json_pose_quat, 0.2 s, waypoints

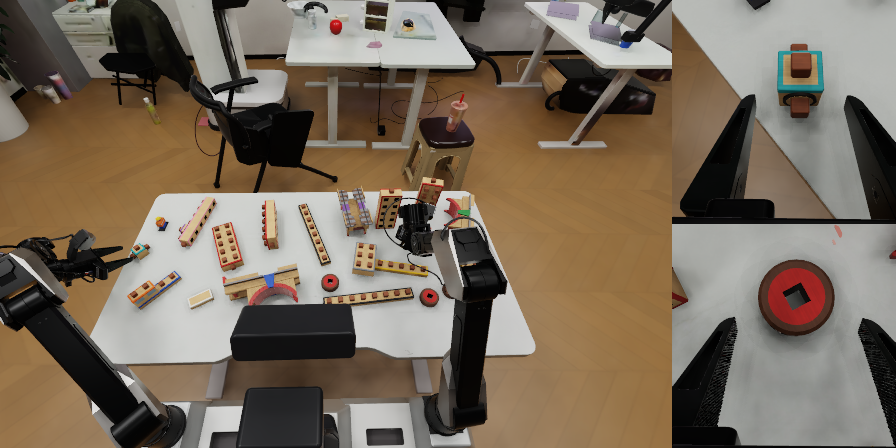R 468 -344 40, 62 -32 -71, -46 -89 0, 74. L 427 545 45, 67 -55 -50, -65 -76 -2, 54. Camera -86 -54 804, 62 -4 -78, -4 -100 1
{"right": {"position": [0.468, -0.344, 0.040], "rotation": [0.090, 0.899, -0.221, 0.367], "gripper": 0.074}, "left": {"position": [0.427, 0.545, 0.045], "rotation": [0.164, 0.810, -0.302, 0.475], "gripper": 0.054}}

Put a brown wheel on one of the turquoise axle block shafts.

{"right": {"position": [0.479, -0.350, 0.029], "rotation": [0.088, 0.900, -0.219, 0.367], "gripper": 0.073}, "left": {"position": [0.435, 0.534, 0.035], "rotation": [0.158, 0.810, -0.306, 0.475], "gripper": 0.053}}
